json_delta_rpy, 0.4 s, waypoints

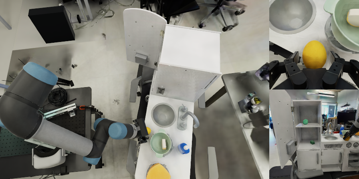R 708 -92 114, 52 11 -85, 20 -98 -1, 69. Camera 633 -270 1133, 3 41 -91, 100 -7 0

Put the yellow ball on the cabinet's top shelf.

{"arm": {"position": {"x": 0.8, "y": 0.6, "z": 3.2}, "rotation": {"roll": 0.0, "pitch": 0.1, "yaw": 0.0}, "grip": 0.15}}
